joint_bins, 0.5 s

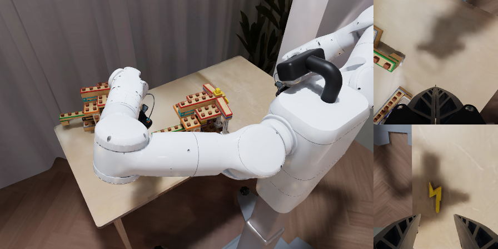R joints 49 -27 -89 -111 15 27 45, 308 -438 77, 1 -25 -97, 100 5 0, 42. L joints -36 -26 45 -102 10 -35 -62, 436 308 216, 17 0 -99, -34 94 -6, 0. Camera -238 542 957, 57 -40 -71, -58 -82 0

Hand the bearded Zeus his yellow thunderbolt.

111 128 137 133 129 129 121 126 128 128 128 128 128 128 128 0
